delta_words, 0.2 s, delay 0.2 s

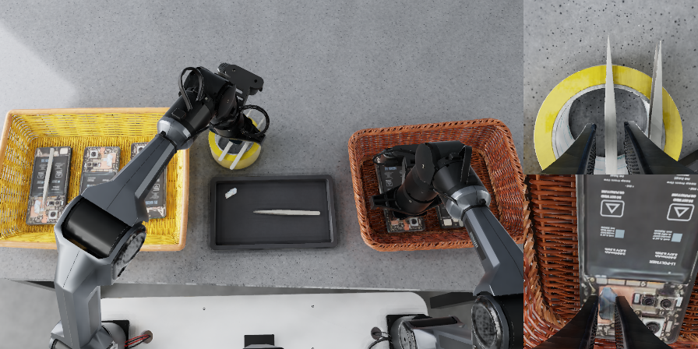R 273 829 235, -4 100 -8, 99 5 9, 11. L -44 799 393, 11 98 19, 87 0 -50, 20. Camera 861, 1 94 35, 100 -1 0

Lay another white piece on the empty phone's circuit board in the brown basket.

R left 1 up 1 tipaway 0 close 5 L left 1 down 6 near 2 tipnear 1 open 1
